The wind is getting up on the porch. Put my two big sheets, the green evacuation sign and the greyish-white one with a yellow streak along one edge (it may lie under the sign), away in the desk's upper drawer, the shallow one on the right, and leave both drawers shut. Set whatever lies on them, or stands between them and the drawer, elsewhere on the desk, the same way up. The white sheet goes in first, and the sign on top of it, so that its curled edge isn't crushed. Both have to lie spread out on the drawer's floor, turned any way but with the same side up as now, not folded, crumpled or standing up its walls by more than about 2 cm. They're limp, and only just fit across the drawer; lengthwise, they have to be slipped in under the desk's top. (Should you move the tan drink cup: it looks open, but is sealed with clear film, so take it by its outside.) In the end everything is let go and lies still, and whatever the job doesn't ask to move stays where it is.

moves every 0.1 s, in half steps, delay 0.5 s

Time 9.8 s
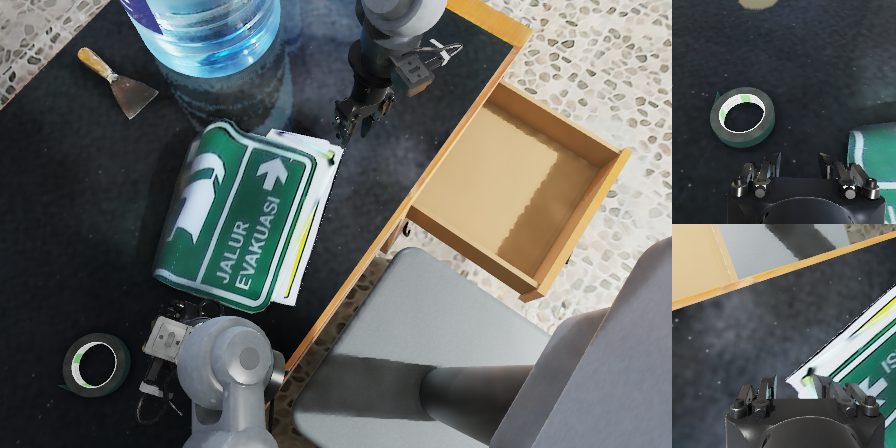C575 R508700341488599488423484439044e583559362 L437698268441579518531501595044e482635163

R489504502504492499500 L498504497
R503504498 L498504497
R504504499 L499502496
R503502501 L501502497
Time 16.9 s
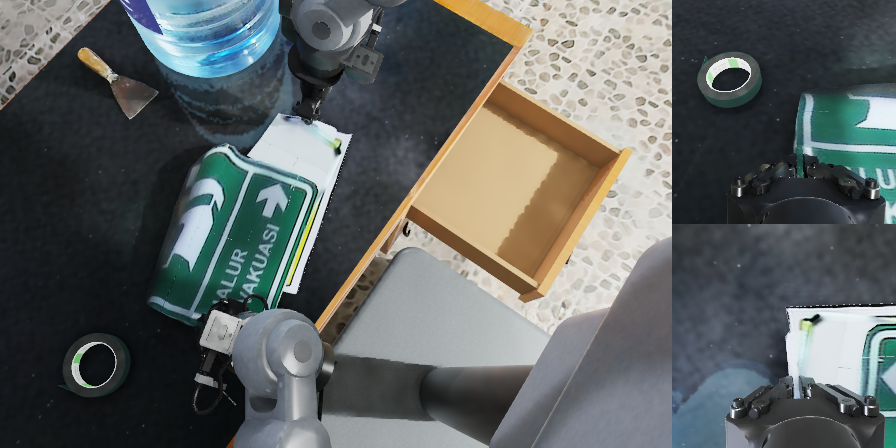C575 R492704353489599506466502406009e560558355 L449704267443580517530501595009e491642163

R591500496498558494492
R581498491497558492492
R580500489498558494492
R580500486498558494492
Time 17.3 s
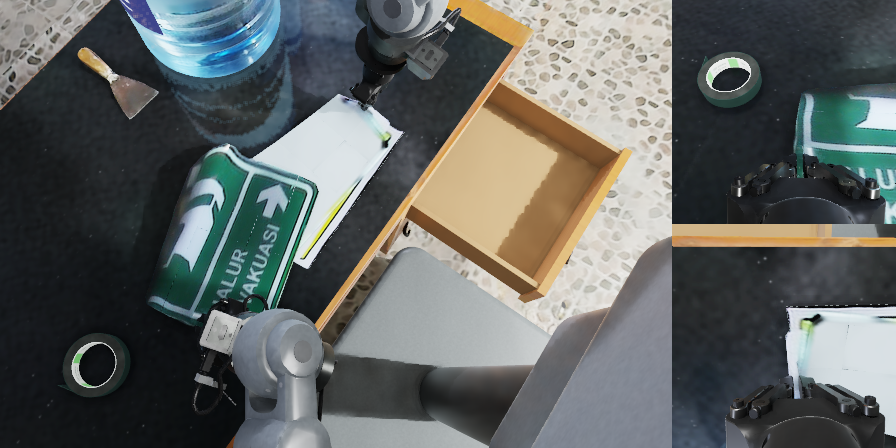C575 R519705359493599508439503421009e580555361 L449704267443580517530501595009e491642163

R583500480497558492492
R577500479498558494492
R574502474498558494492
R579504463494558492492
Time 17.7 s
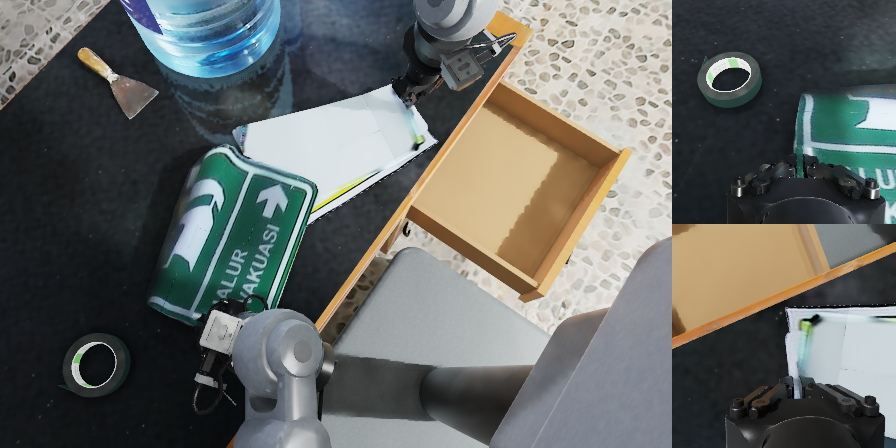C575 R538705359501600509412506453009e594555363 L449704267443580517530501595009e491642163

R581504455493558490492
R578504444493558490492
R576506434492556488492
R572508432489552488492
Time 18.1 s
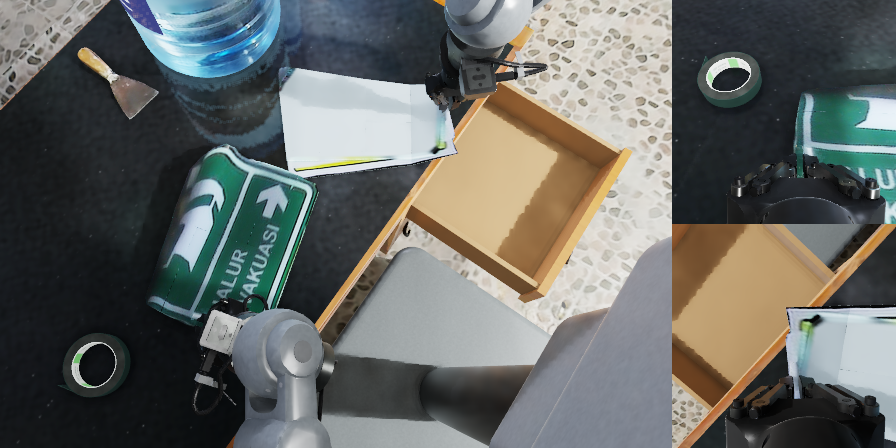C575 R553704356510599507401510494009e605558364 L449704267443580517530501595009e491642163

R566508433490550490492
R538504460494528495492
R514502481497508499492
hold
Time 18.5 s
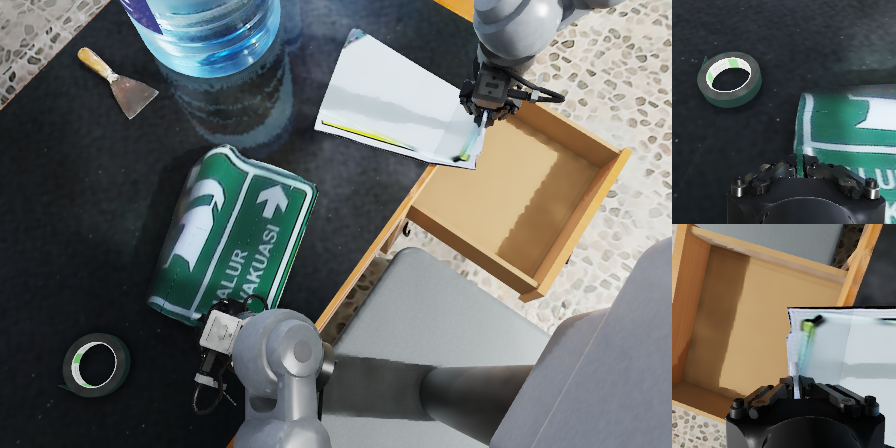C575 R569705347518598498408518536009e617562363 L449704267443580517530501595009e491642163

hold
hold
hold
R524524481493496493492 L501522497
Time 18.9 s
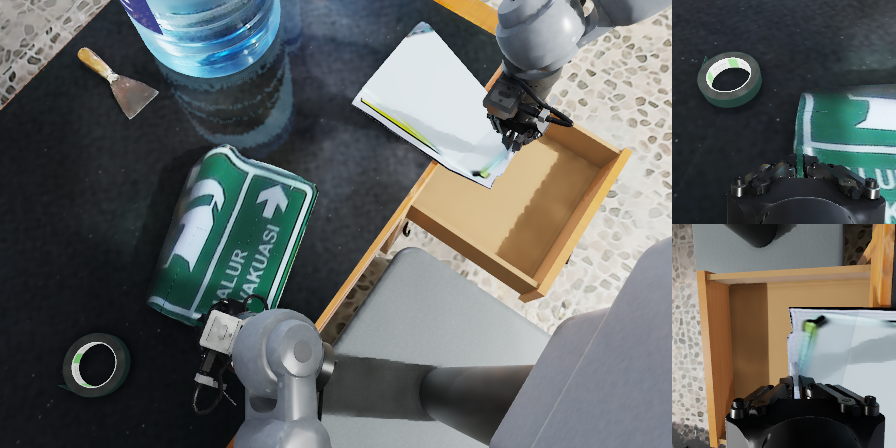C575 R578706337522597488422525558009e625566361 L449704267443580517530501595009e491642163

R547550463488494486492 L498544494
R568576451488494479492 L500538490497500499532
R575590444488492479492 L502518492497500499532
R570594450491494487492 L502504499499500498526
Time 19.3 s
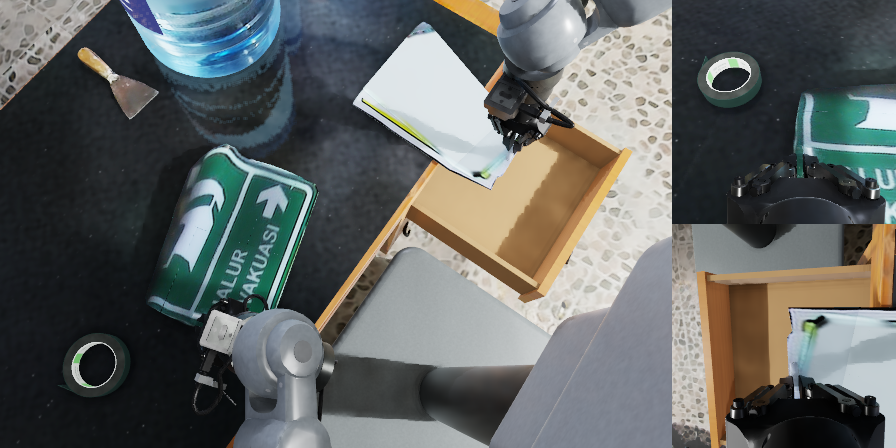C575 R579706337522597488422525558009e625567361 L449704267443580517530501595009e491642163

R563594457495498493492e438558506 L502504499499500498508
R558594461e445562501 L503472491e509502492
R559594462 L505440482e508498483
R551580465506498508492 L514418471504502502506
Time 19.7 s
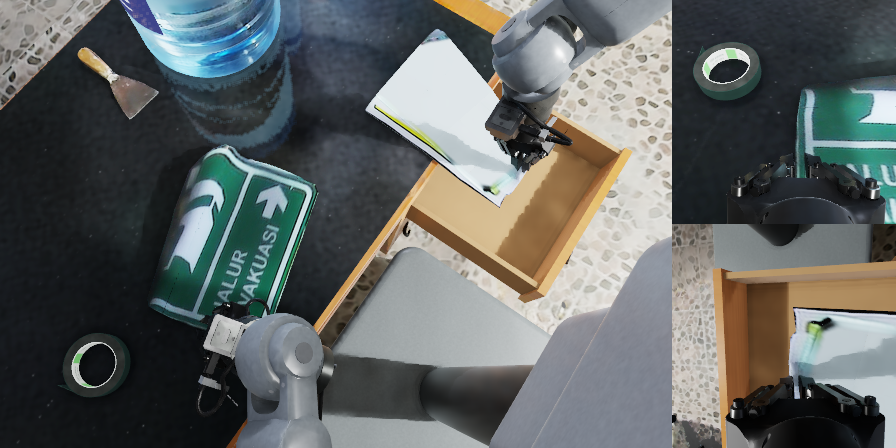C575 R587717330530594482423535554009e616571363 L449709266443580518531501595023e492643163

R543566468514498520492 L520416458505506504506
R548550465516500523492 L529426432506518508500
R548544465517500525492 L533432417507528514500
R537522472509502513492e510526493 L536440408506530513500
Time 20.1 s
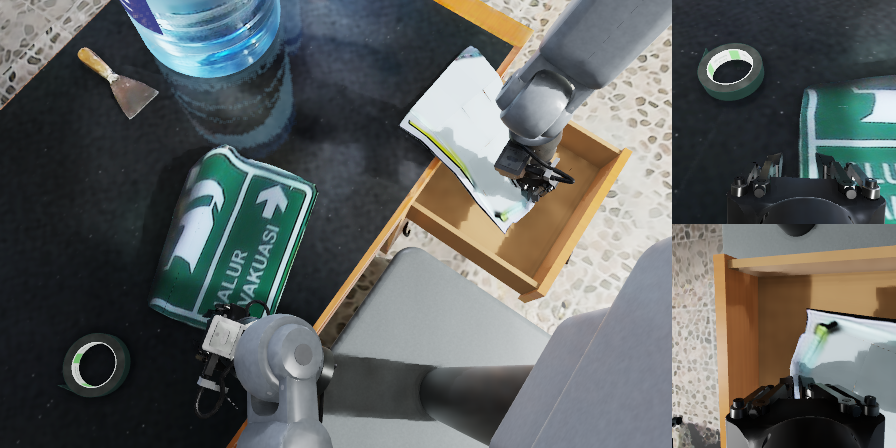C575 R597736322533592481424538553009e605582365 L449706265443581516531502595039e492642161

R530506480e487508499 L540444413508530512500
L531452418506524513500e492326406
R494500502 L533464427501522509500e482328445
L520480462501512504500
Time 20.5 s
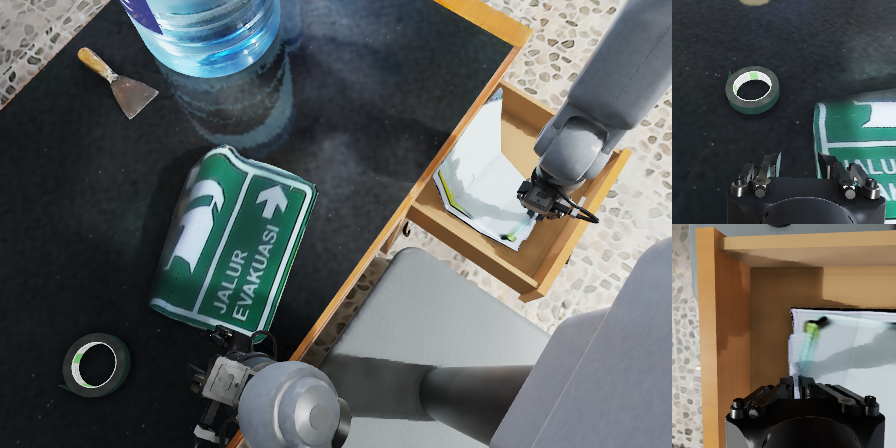C575 R602749318517598492418518555009e608592363 L453690254441577524538500592044e492631146

L508494487
hold
hold
hold
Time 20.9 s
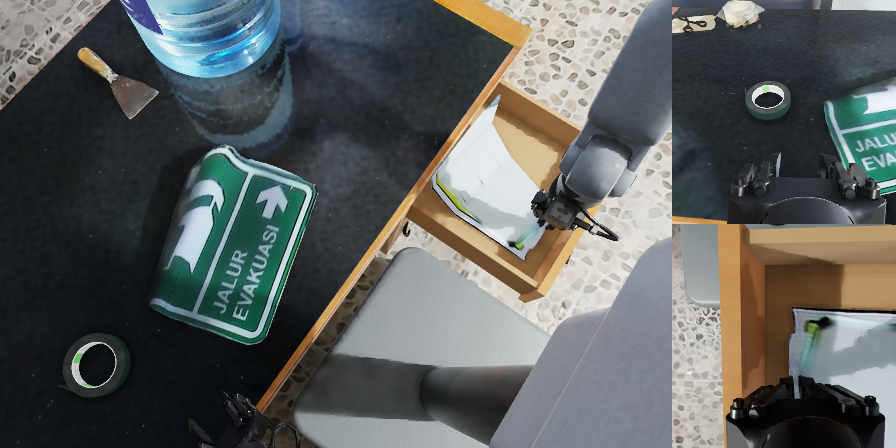C575 R607751315514599494418515556009e609595362 L459680236440569540555500583045e490600123

hold
hold
hold
R500500500499500498524
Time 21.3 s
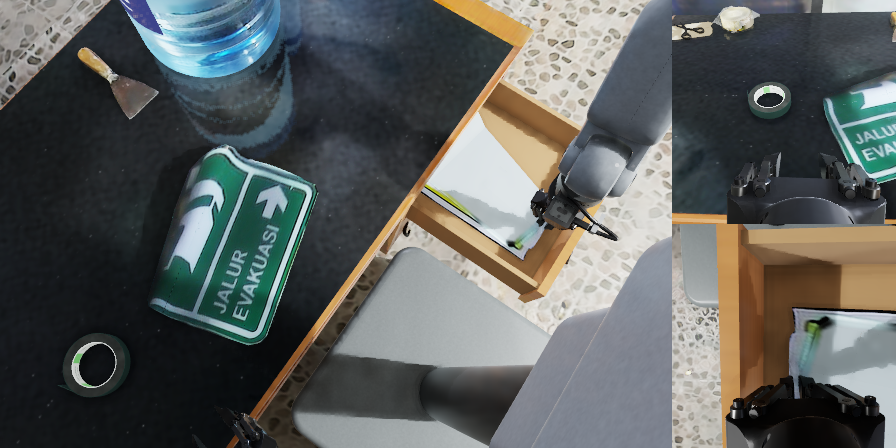C575 R606751316514599494418514556009e609595362 L460678233441569542558501581045e488589121

R500500500499500498524
R498500501500500500519
R500500500500500500506
hold
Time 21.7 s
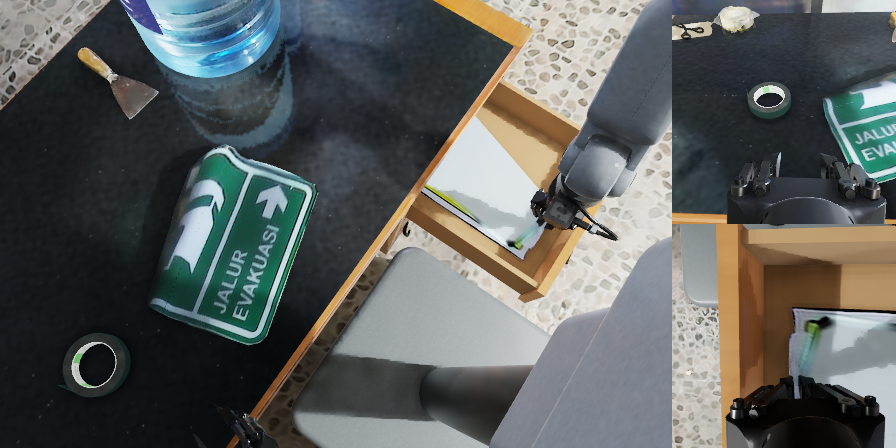C575 R606751316514599494418515556009e608595362 L460678233441569542558501581045e488589121

hold
hold
R482466498497490502500
R460432498493482505500
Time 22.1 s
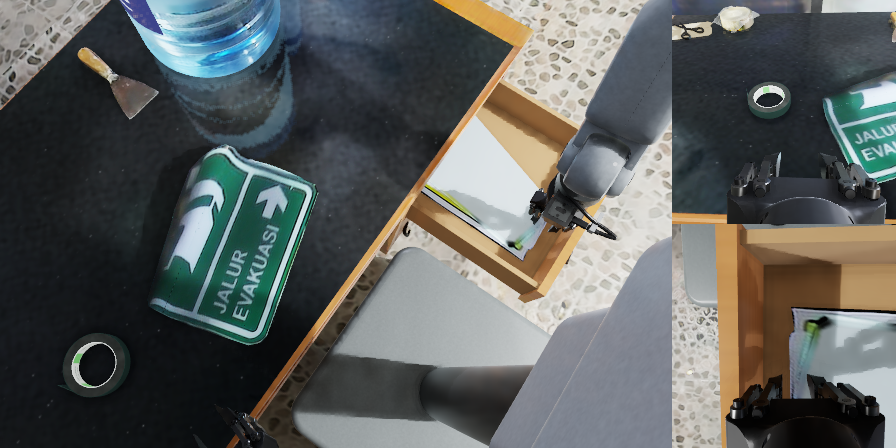C575 R606751316514599494418515556031e608594362 L460678233441569542558501581045e488589121

R436402502493476507509
R427388506493474507509
R412392506491472508511e487398506
R401398507491472511506e473402504
R390412512489456520500
R380424512486444529500
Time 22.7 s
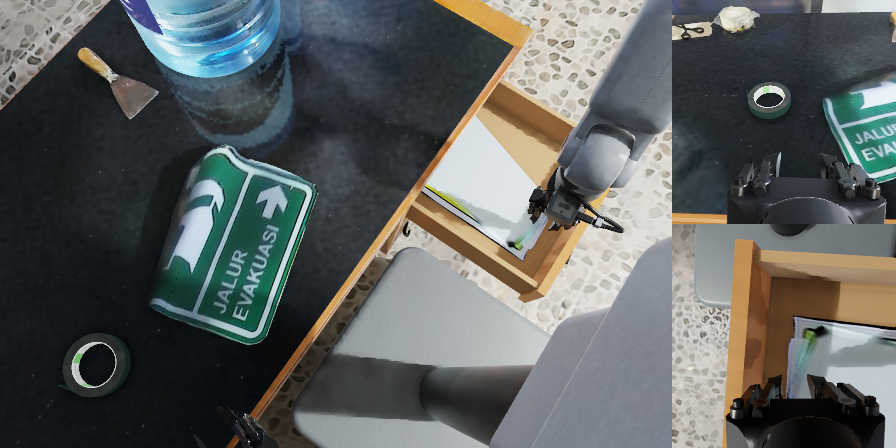C575 R602742314514599491413516547032e609587363 L460678233441569542558501581045e488589121

R378436516486442529500
R373444516486444529500
R369452521486442529500e471462493
R368454522486442529500e469476494
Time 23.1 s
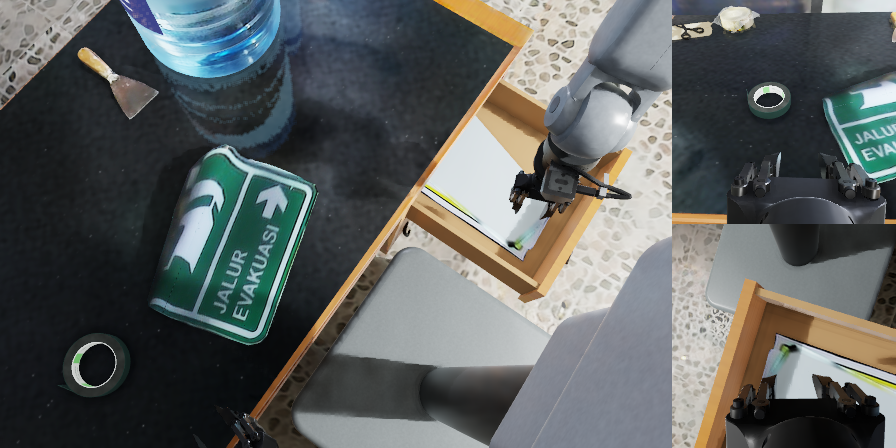C575 R587721313511598485404514525043e607568365 L460678233441569542558501581045e488589121

R367462525489446530500
R365468526490446528500
R371480527507454517500
R369490531526464509500
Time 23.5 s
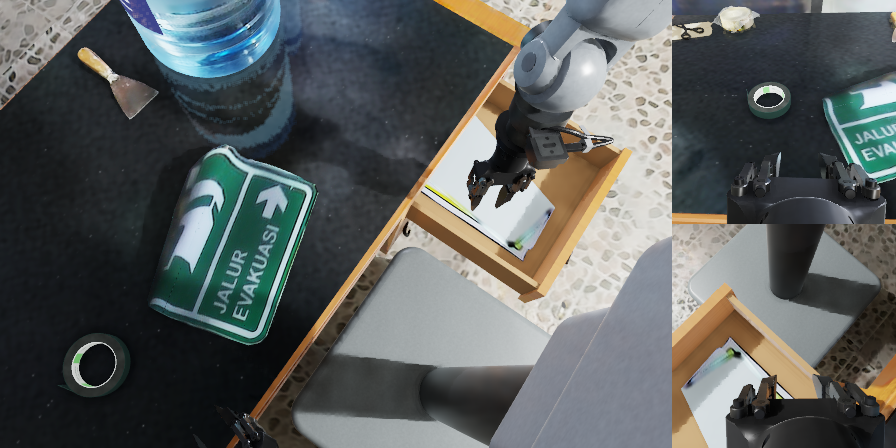C575 R566710313500597475401497487043e601555363 L460678233441569542558501581045e488589121

R368494522530464509500
R368498522528464510500e391500468
R368504527527464508500e399510465
R368506527527464508500
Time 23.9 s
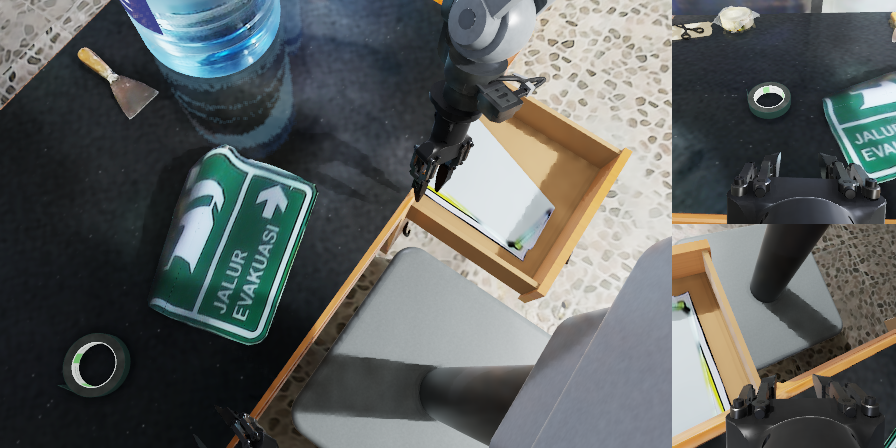C575 R538701317494593464419474447043e590551362 L460678233441569542558501581045e488589121

R365506526528464510500
R367508525527466508500
R384508521524470508500
R396506518522472507500
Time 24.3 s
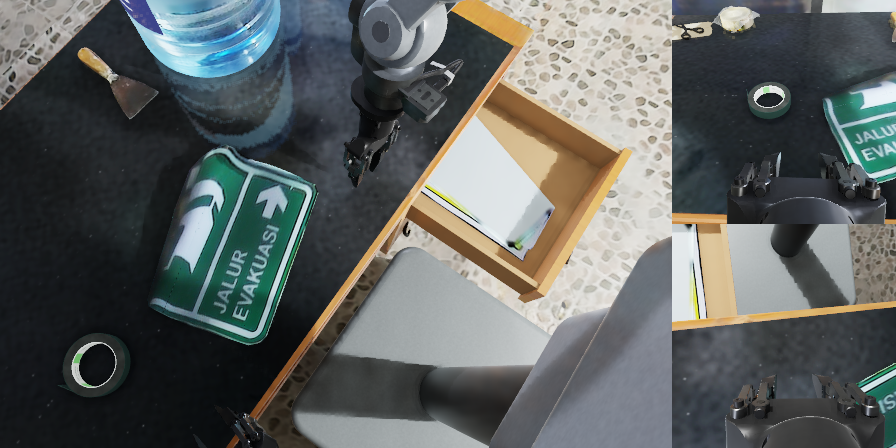C575 R512700325494598482437482425043e568550356 L460678233441569542558501581045e488589121

R443506505511484502500
R479504497e492514498
R499504496e505510507
hold
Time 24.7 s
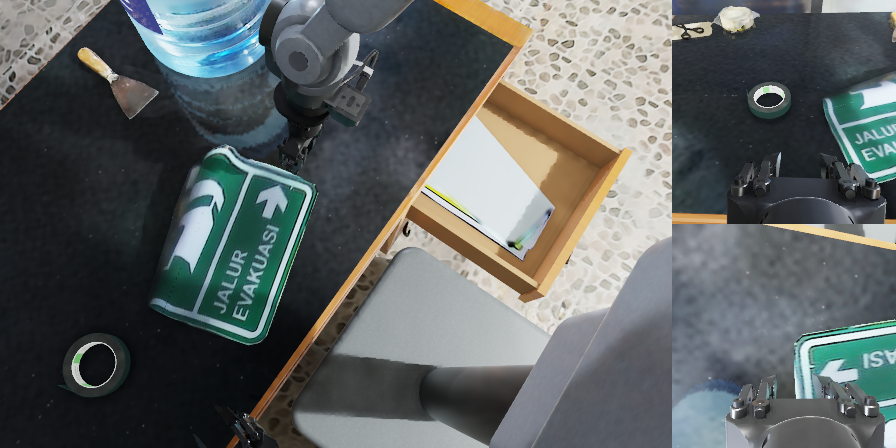C575 R486701332491600499458495410043e551552348 L460678233441569542558501581045e488589121

hold
hold
hold
hold
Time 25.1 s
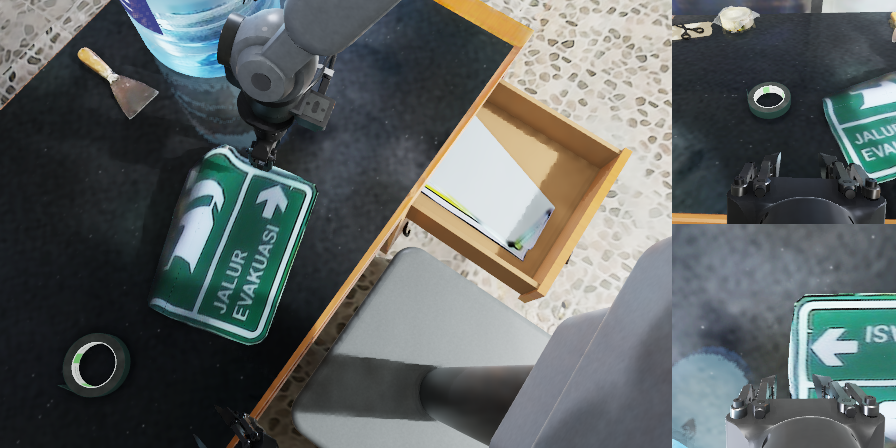C575 R475701334489599506467502406043e543555343 L460678233441569542558501581045e488589121

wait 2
R499530503
R497560507501502502500
R501562502
R505548497
R498522497500498500460e503530508
R499508498500498500460e506518508
R504506502500500500467
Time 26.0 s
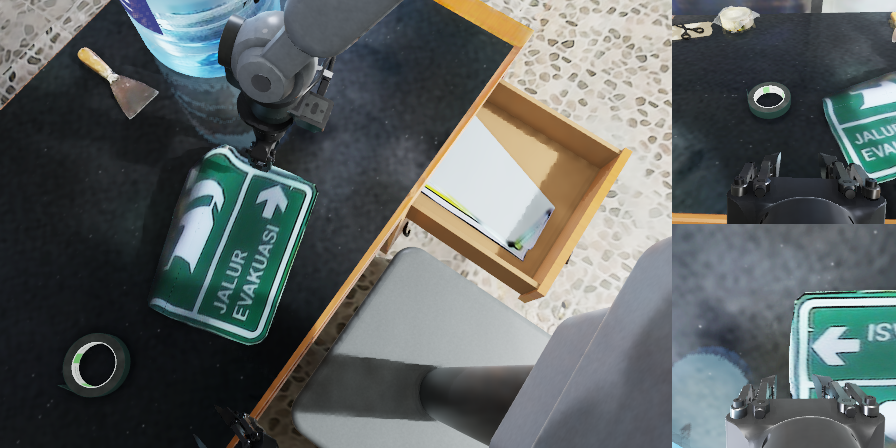C575 R475705335488599506466501406043e543558343 L460678233441569542558501581045e488589121

R504504502502500499487
R503502501502500499491
R503502501500500500491
R502502499500500500491
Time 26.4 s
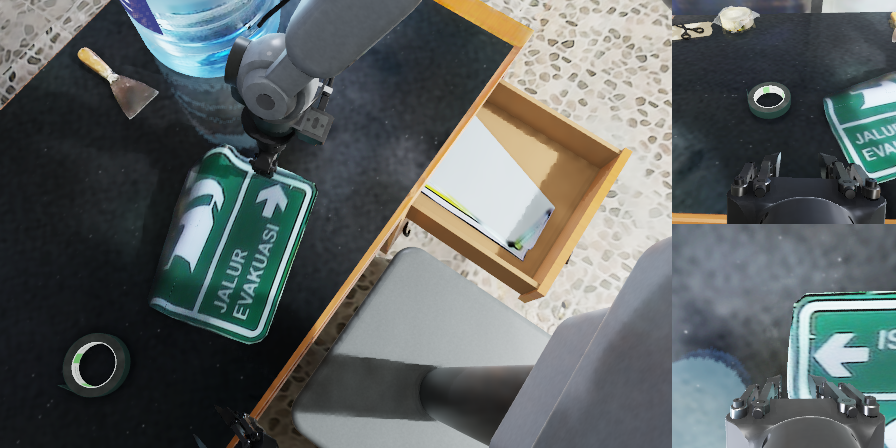C575 R474712334488599506466501406023e542564344 L460678233441569542558501581045e488589121

hold
hold
R505484504
R508468509
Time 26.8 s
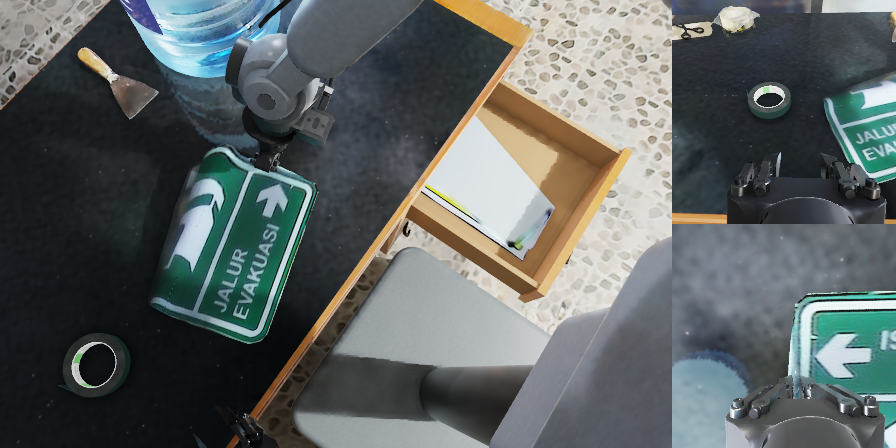C575 R475712335488599506466502406009e542565344 L460678233441569542558501581045e488589121

R506456515
R502452521
R499468513e521484513
R497484507e514498510
R496494501
hold
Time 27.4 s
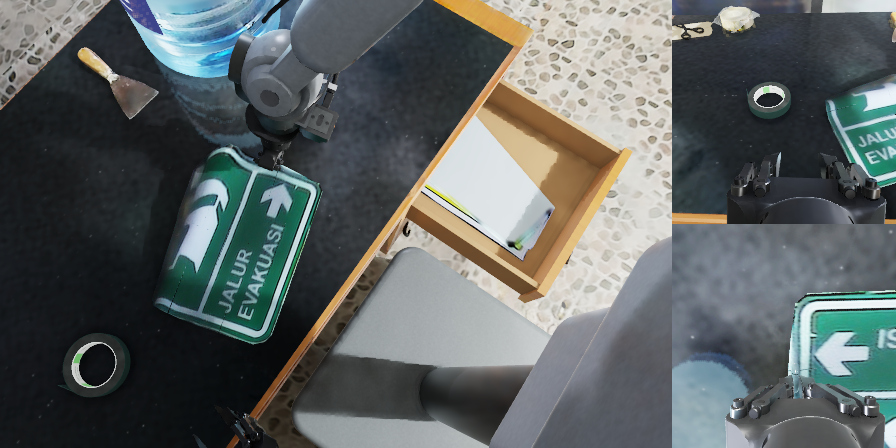C575 R477710335489599506466502406009e544563345 L460678233441569542558501581045e488589121

hold
R497496499
hold
hold
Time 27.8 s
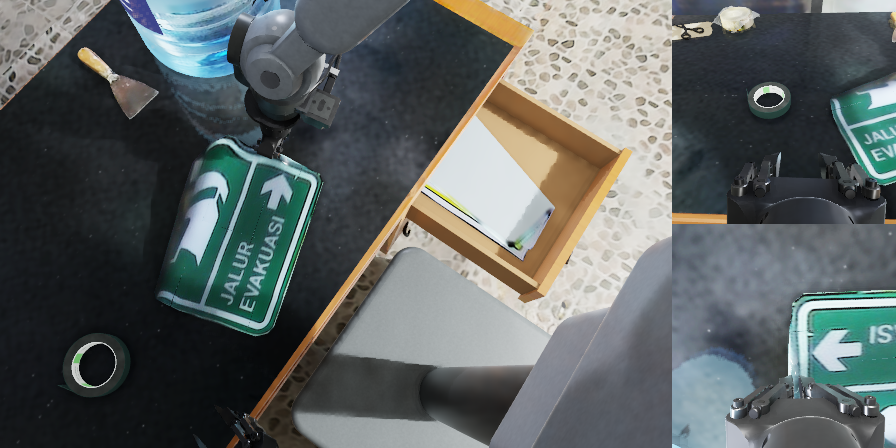C575 R477705337488599507466502406009e546560347 L460678233441569542558501581045e488589121

hold
R531498520500510500491
R564500541499518498491
R599502563499526498491
R612500572500530500491
R620500573499532498491
R617498573499532498491
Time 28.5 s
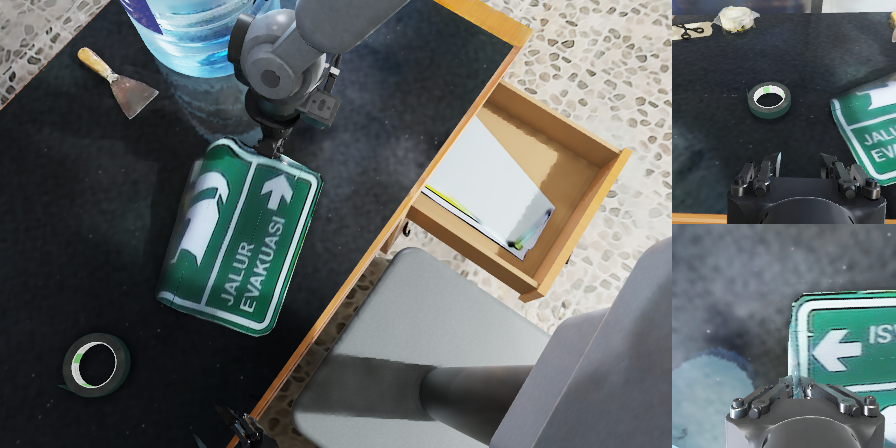C575 R478705337488599506465502406009e548560348 L460678233441569542558501581045e488589121

R617498565499532498491
R618498555499532498491
R611500538498538497491
R603500527498546497491
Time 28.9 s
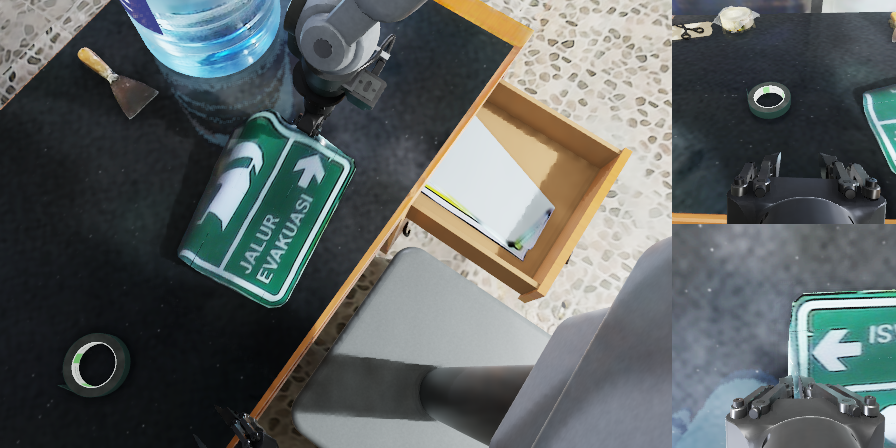C575 R496705348490599508449502414009e562557355 L460678233441569542558501581045e488589121

R591498513499552496491
R587500504498556494491
R582500493498556494491e568514507
R584500491498556494491e571518505
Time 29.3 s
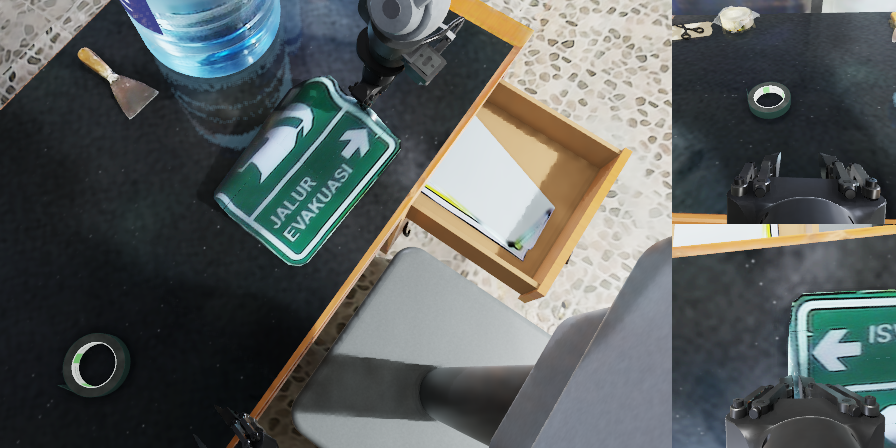C575 R519705360493599509431502427009e580555361 L460678233441569542558501581045e488589121

R580500482497556495491
R580500482498558494491
R578500476498558494491
R575502471498556494491
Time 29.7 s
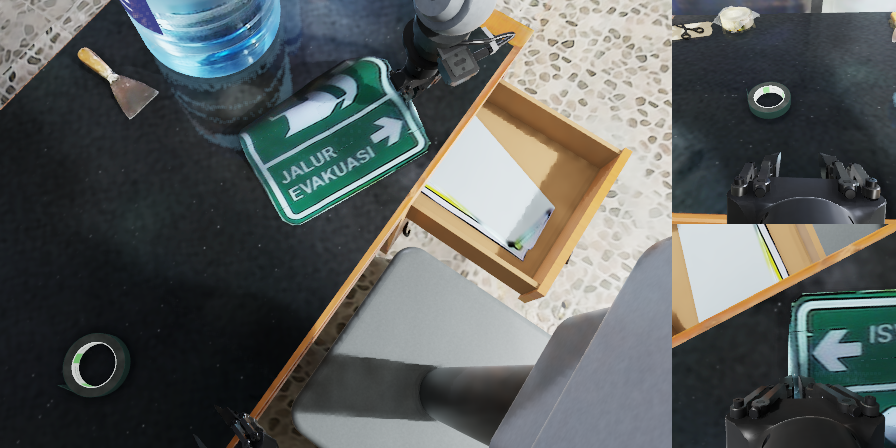C575 R537705362501599510409505458009e594555363 L460678233441569542558501581045e488589121

R585504454493554490491
R596504439491554487491
R596508427490556485491
R592512418490554485491
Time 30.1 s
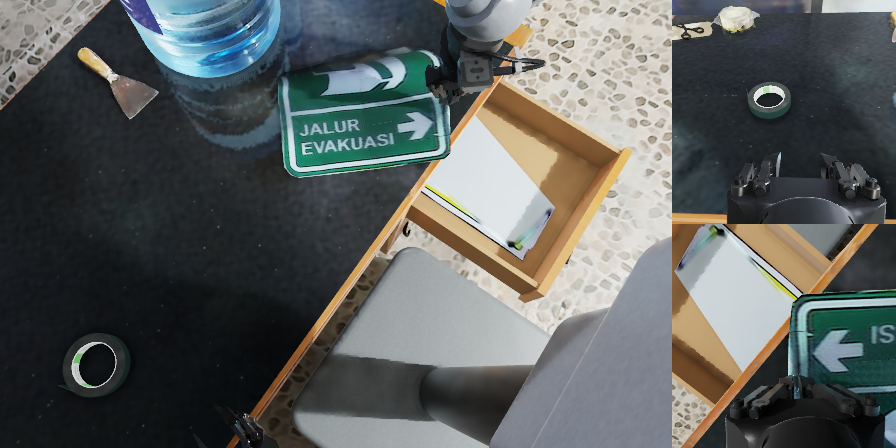C575 R553705359509599508400509499009e607558363 L460678233441569542558501581045e488589121

R595520416489534483491
R600526412486514483491
R607534415486506480491
R611538417486502480491
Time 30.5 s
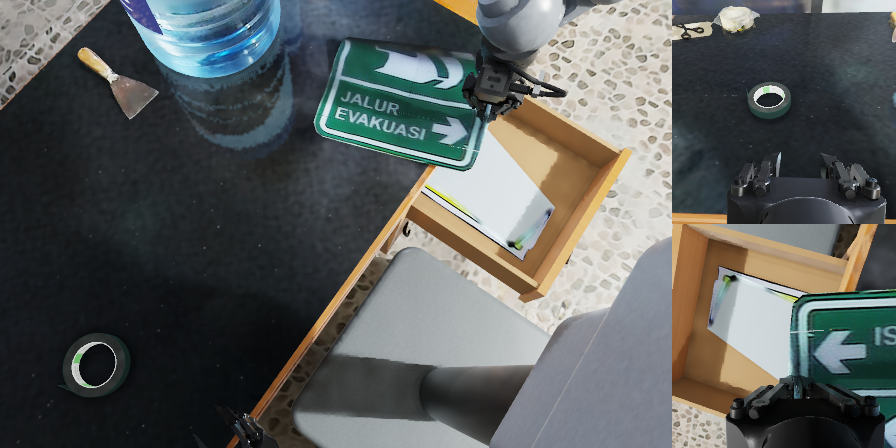C575 R570705349518598499409518538009e618562362 L460678233441569542558501581045e488589121

R605538423491500487491
R600538427495500493491e511518498
R599538425e514520495
R603536427498500494491
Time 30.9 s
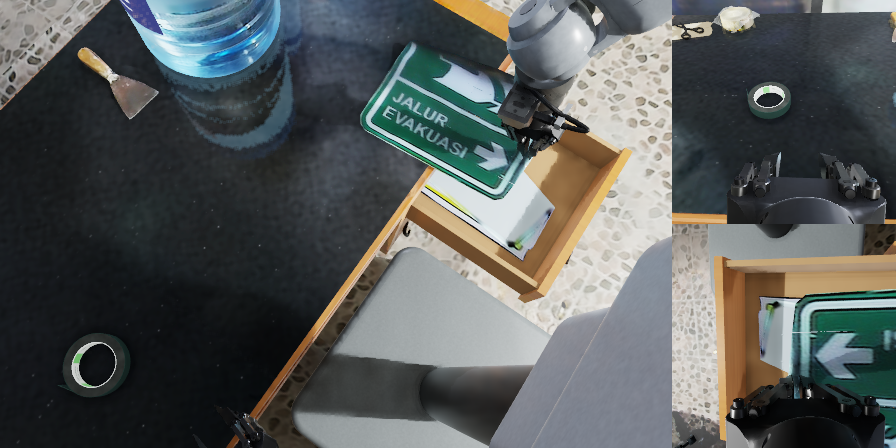C575 R588709333528595487421530554009e626567361 L460678233441569542558501581045e488589121

R593532434
R588528438
R530526480
R478522517
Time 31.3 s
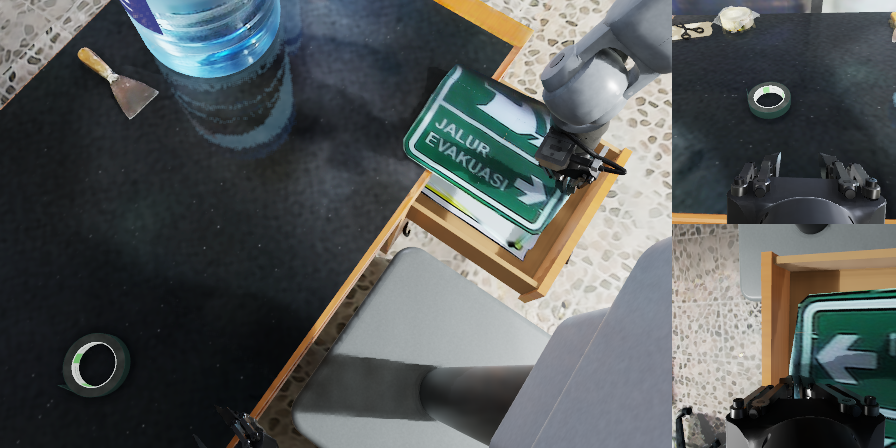C575 R607717319533593483423537553009e627571360 L460678233441569542558501581045e488589121

R441534548
R441540548e413518521
R458556534e409532516
R470570527
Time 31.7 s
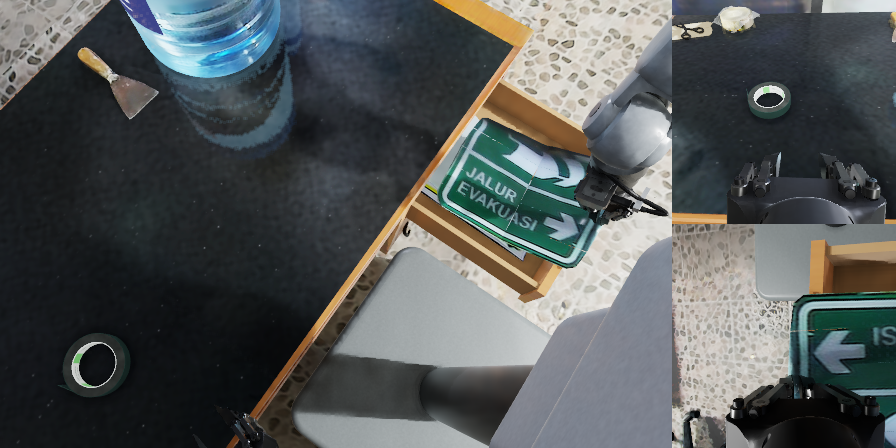C575 R622724308534592482424539553009e627576360 L460678233441569542558501581045e488589121

R486572515506498508491
R491570511514498520491
R504562499517500525491
R508556497519500528491e510546490
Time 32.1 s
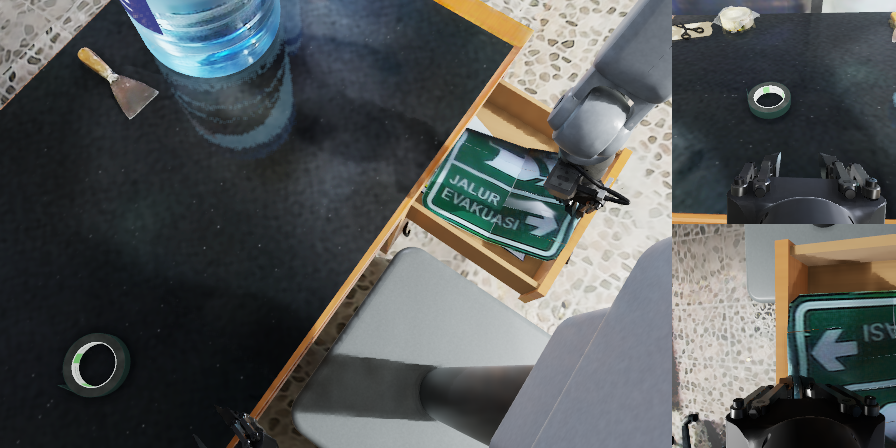C575 R612731315534592481425539553009e616580363 L460678233441569542558501581045e488589121

R517530493512502514491e501528494
R521510488
R503502498
hold
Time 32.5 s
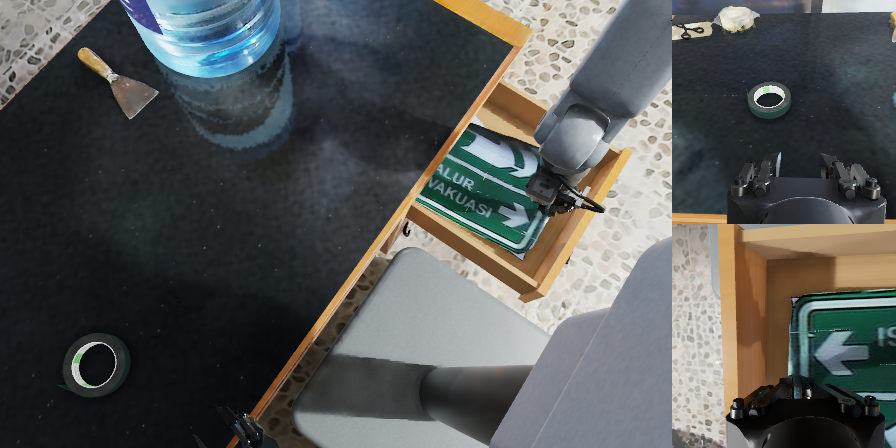C575 R606743319526596487421529554009e609587364 L460678233441569542558501581045e488589121

hold
hold
R503500501499498498527
R503500501499498498527
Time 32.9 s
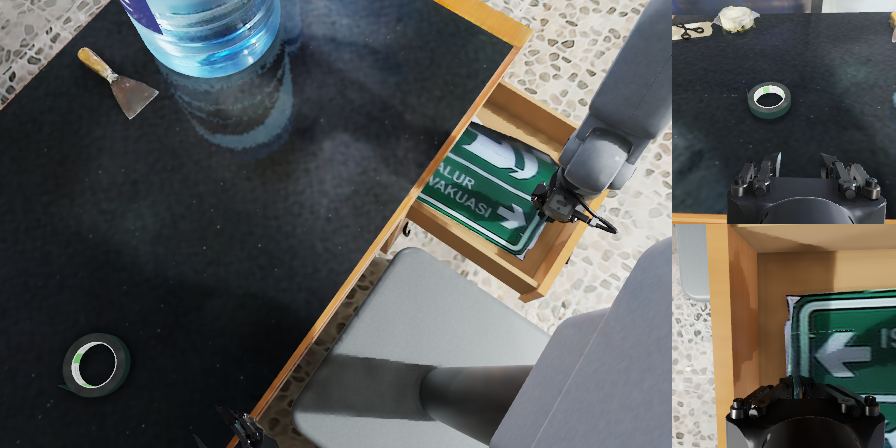C575 R607750319514599496419514557009e610593362 L460678233441569542558501581045e488589121

R498500501500500500522
R497500499500500500507
hold
hold
hold
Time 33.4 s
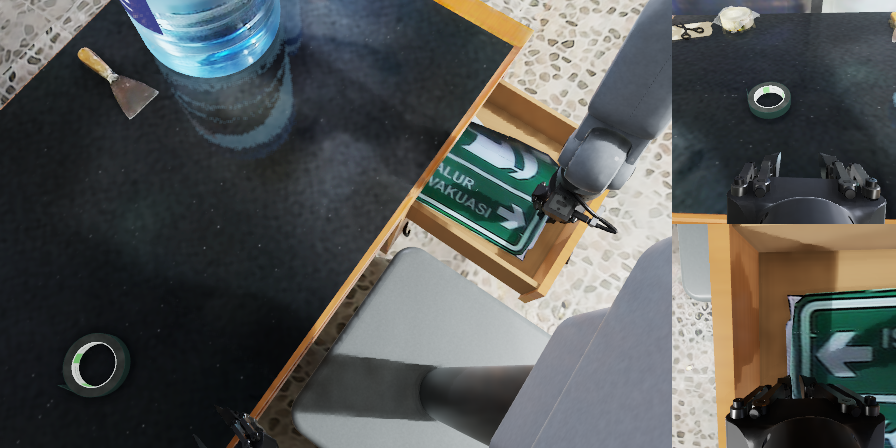C575 R607751319515599495419515557021e610593362 L460678233441569542558501581045e488589121

hold
R499470498489502515500
R499440498474504530500
R516428509473510528500
R512430514476512529500
R502438511479512529500
R502448513482514527500
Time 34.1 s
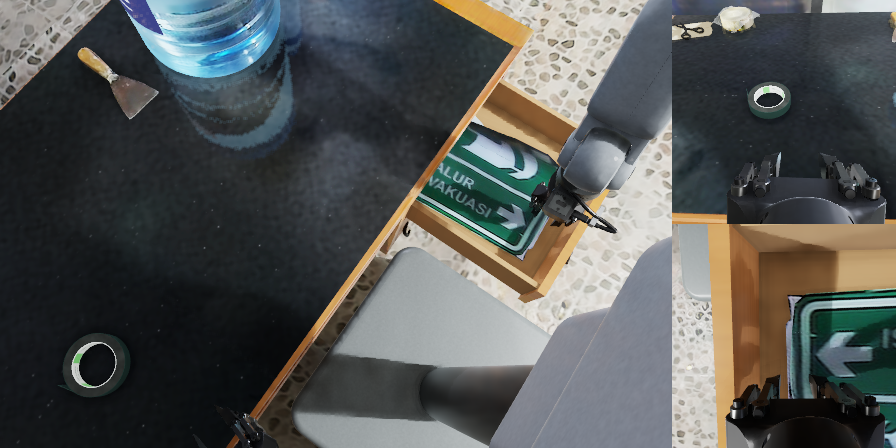C575 R606750318512599493418514555035e613591362 L460678233441569542558501581045e488589121

R507454507486516529500
R524456503490512531500
R567474478505508528481
R590490468522506526481
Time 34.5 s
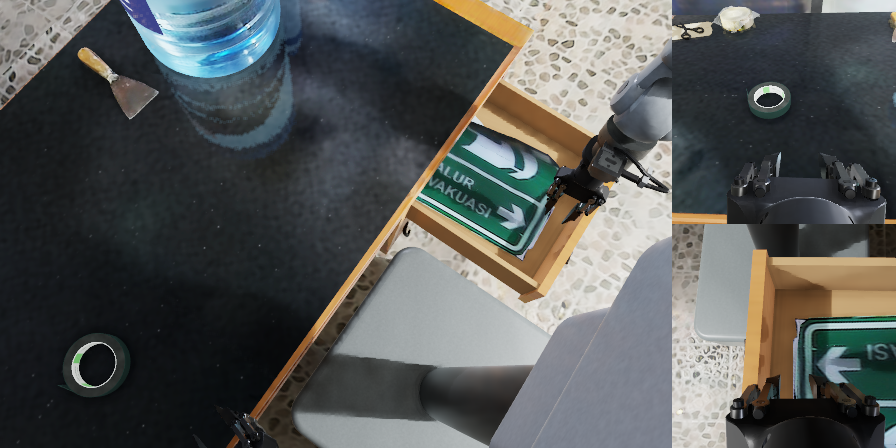C575 R607736316493596471416509553035e640576354 L460678233441569542558501581045e488589121

R598500448521508524476
R594508446520508525486
R570542464524508520487e541540397
R541570479526510516495
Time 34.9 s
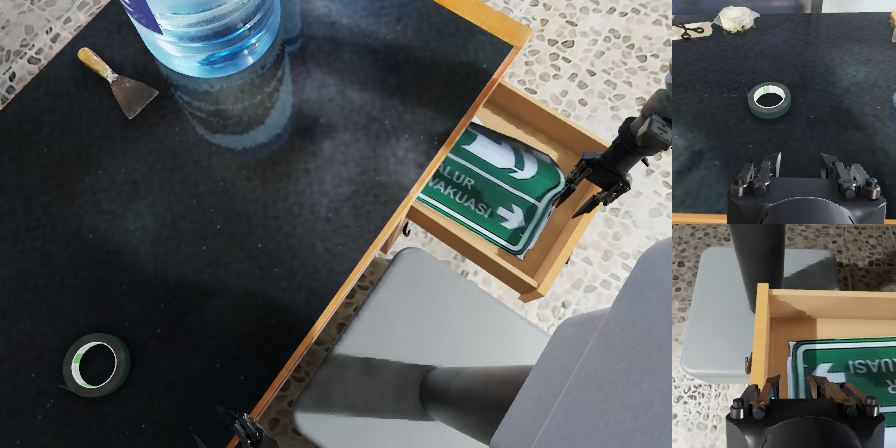C575 R608726316470588464417495556032e668574330 L460678233441569542558501581045e488589121

R497576499524510518500
R478576510519510514500
R449546532513506508500
R429518546506504505500
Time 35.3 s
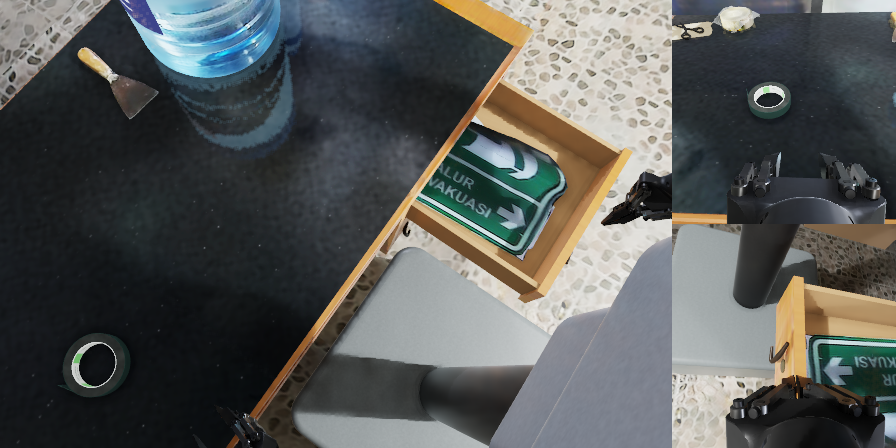C575 R623725310453586478421471554005e679571312 L460678233441569542558501581045e488589121

R404500565510502510500
R390496577515502514500
R372492589517504518500e485562489
R374492588515504519500e481570486
